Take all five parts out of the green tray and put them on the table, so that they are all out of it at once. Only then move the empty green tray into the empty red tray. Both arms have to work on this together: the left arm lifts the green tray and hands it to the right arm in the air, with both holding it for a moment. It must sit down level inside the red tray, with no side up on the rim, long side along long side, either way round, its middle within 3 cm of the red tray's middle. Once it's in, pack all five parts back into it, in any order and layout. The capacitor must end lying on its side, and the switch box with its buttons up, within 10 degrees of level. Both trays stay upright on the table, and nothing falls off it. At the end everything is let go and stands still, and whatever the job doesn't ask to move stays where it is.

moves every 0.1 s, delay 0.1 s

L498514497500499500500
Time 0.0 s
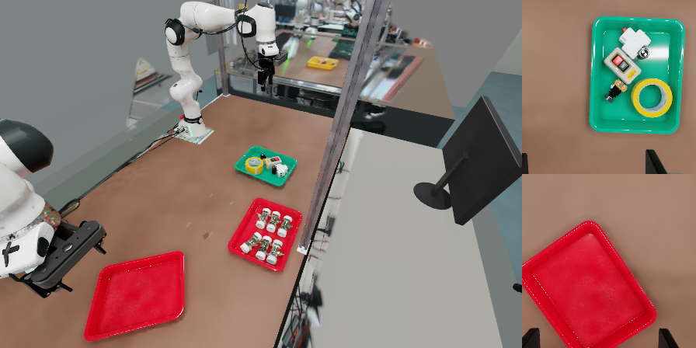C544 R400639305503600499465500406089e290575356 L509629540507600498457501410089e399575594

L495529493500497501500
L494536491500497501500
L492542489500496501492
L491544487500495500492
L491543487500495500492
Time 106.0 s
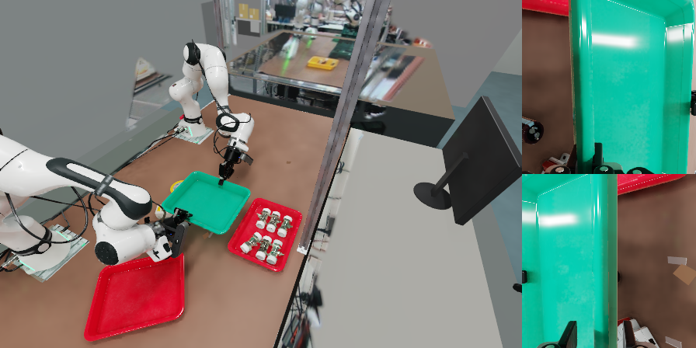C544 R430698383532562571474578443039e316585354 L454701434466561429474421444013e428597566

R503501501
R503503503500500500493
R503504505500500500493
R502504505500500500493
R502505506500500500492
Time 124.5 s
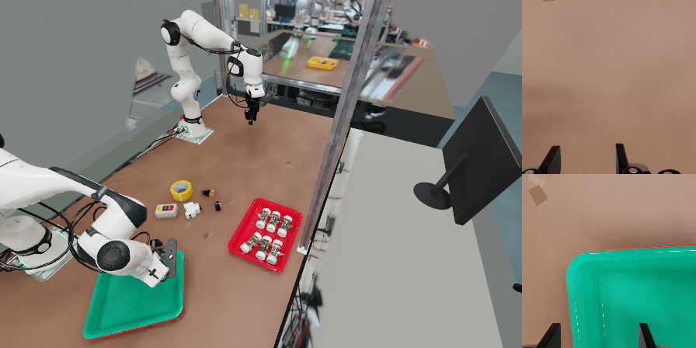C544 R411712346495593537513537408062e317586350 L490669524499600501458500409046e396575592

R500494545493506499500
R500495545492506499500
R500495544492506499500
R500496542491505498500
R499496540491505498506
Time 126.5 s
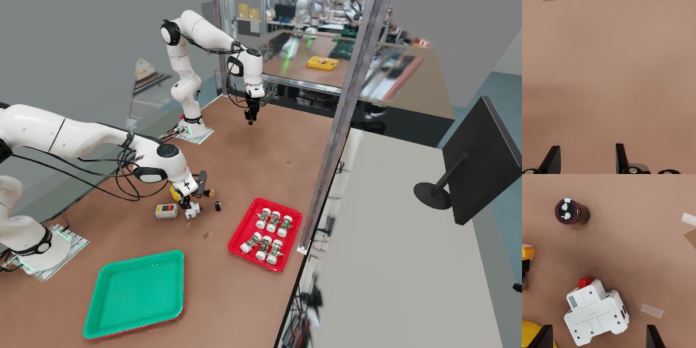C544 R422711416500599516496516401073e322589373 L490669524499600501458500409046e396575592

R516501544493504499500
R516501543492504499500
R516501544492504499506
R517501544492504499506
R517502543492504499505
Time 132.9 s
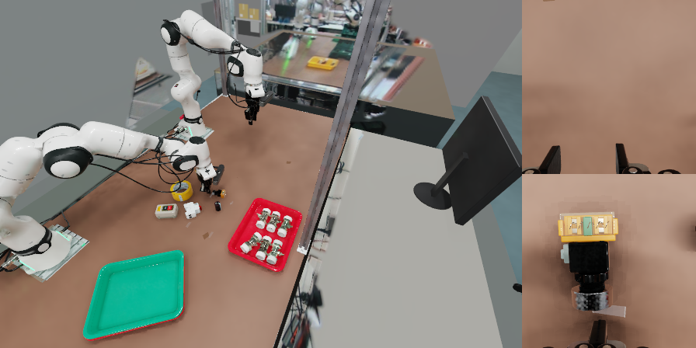C544 R431740454500600500483500401001e340619397 L490669524499600501458500409046e396575592

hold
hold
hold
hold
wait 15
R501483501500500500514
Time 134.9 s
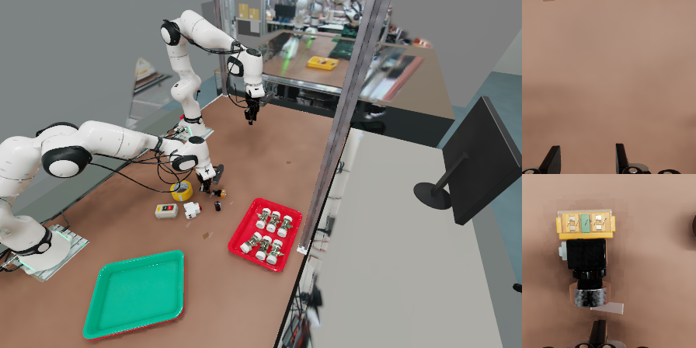C544 R431739454500600500483500401001e340619396 L490669524499600501458500409046e396575592

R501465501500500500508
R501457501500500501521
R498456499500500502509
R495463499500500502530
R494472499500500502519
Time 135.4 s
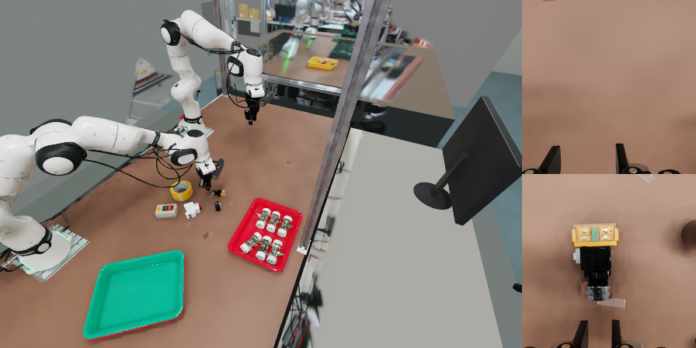C544 R433729454502600500483501401022e338615396 L490669524499600501458500409046e396575592

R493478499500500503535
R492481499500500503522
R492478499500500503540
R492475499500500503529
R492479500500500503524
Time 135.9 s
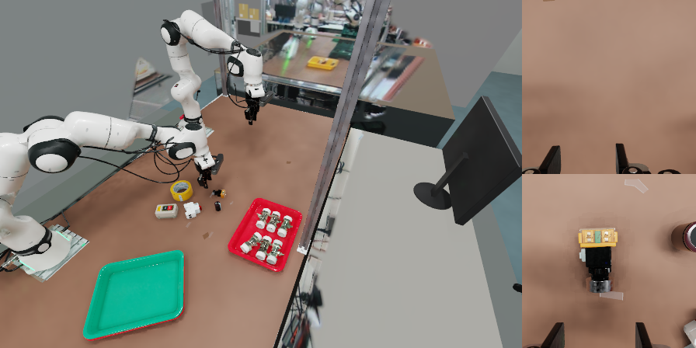C544 R433722454503600500483501401058e336611395 L490669524499600501458500409046e396575592

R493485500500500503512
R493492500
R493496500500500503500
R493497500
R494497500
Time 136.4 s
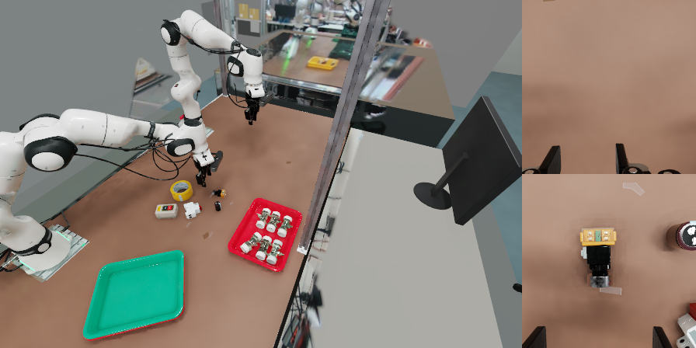C544 R432718454502600500483500401082e335609394 L490669524499600501458500409046e396575592

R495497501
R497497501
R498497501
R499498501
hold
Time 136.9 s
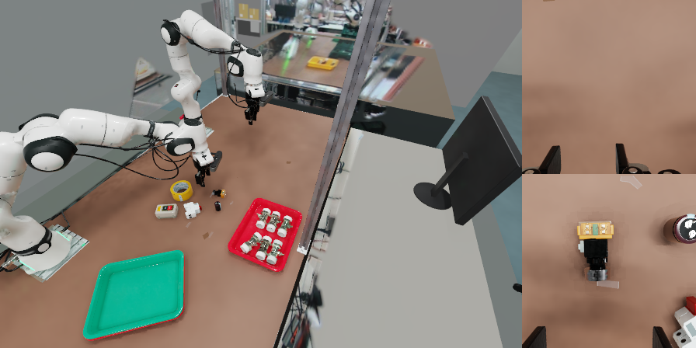C544 R431717454500600499483499401082e335609394 L490669524499600501458500409046e396575592

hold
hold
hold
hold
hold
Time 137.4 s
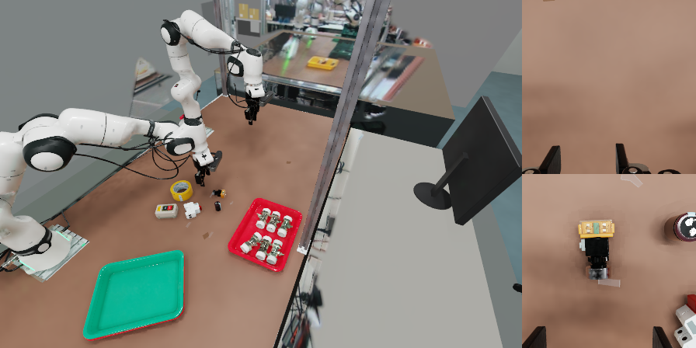C544 R431717454500600500483500401082e335609394 L490669524499600501458500409046e396575592

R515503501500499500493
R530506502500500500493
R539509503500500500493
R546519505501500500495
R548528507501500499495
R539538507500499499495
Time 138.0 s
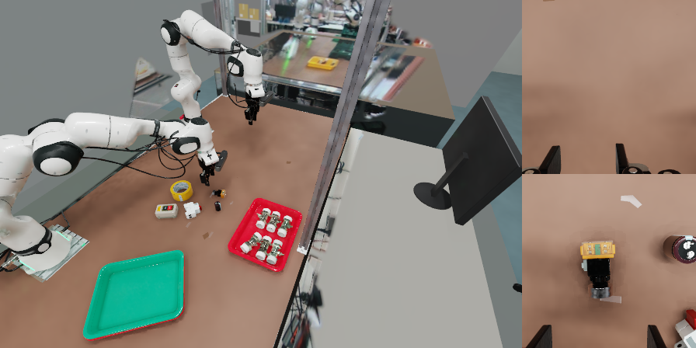C544 R438716454499600500481500402072e339616394 L490669524499600501458500409046e396575592

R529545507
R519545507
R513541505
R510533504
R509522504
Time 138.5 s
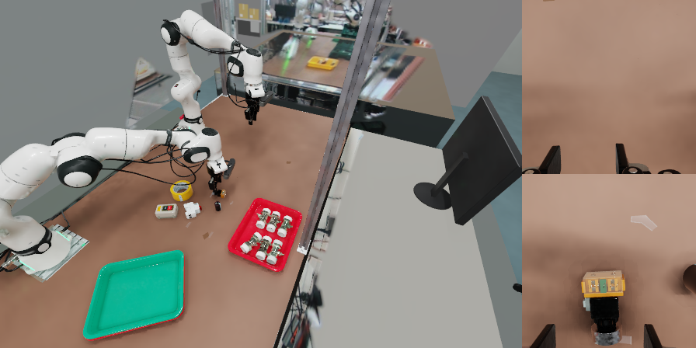C544 R445729454497600500481500402070e345630397 L490669524499600501458500409046e396575592

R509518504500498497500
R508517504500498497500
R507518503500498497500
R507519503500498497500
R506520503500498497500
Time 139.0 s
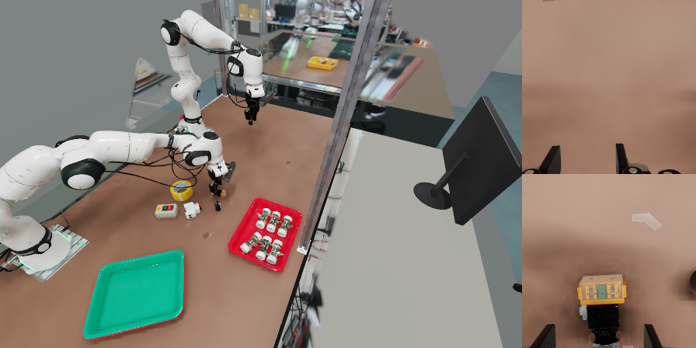C544 R445733454497600500481500402070e346633397 L490669524499600501458500409046e396575592

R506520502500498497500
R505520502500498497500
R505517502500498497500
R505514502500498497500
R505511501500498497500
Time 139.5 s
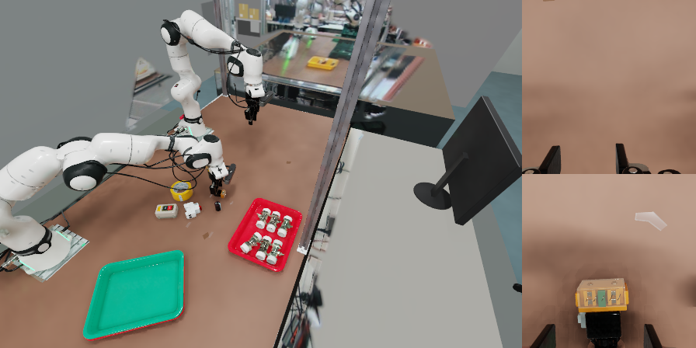C544 R445737454497600501481500402070e346634397 L490669524499600501458500409046e396575592

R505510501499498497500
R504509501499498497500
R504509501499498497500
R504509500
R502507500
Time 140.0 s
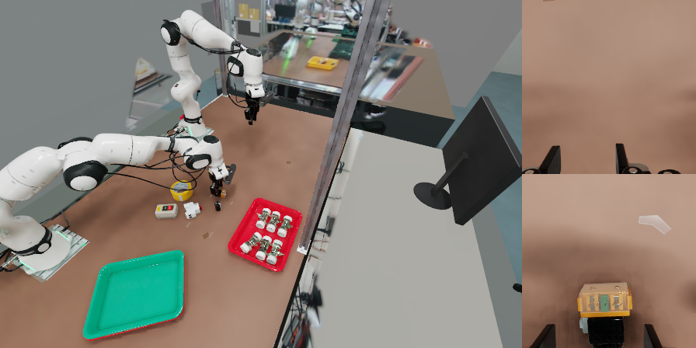C544 R446738455499600501481501402070e346635398 L490669524499600501458500409046e396575592

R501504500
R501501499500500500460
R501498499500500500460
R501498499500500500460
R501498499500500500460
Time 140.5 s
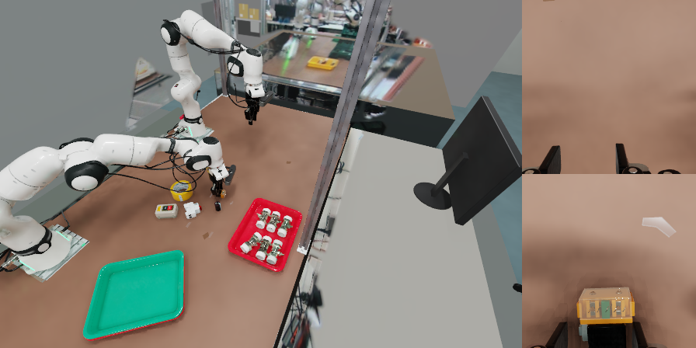C544 R446740455500600500482500402053e346636398 L490669524499600501458500409046e396575592

R500498500500500500463
R500498499500500500466
R500498499500500500466
R500498499500500500466
R500498499
R500498499
R500498500
R500498500
R500498500
R500498500
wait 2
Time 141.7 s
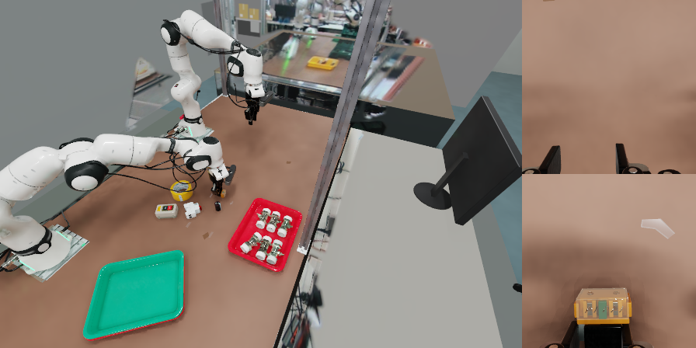C544 R446740455500600500482500402035e346636398 L490669524499600501458500409046e396575592

hold
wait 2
R499480500
R499460500
R496441495500499501490
R491430489499497501490
